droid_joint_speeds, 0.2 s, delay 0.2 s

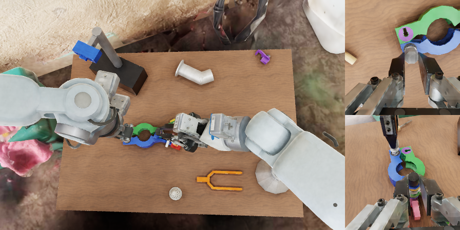R joints -48 38 -31 84 23 14 -36, 320 -72 155, 13 84 -53, 99 -15 1, 14. L joints -1 -66 80 -99 -141 15 -65, 305 20 152, 0 0 -100, -22 -98 0, 16. Camera 147 -199 967, 26 11 -96, 3 -99 -11

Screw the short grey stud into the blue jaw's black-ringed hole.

[0.00, 0.00, 0.00, 0.00, 0.00, 0.00, 0.00, 1.00, -0.84, -0.46, 1.07, 0.01, 1.43, 0.64, 1.82, 1.00]
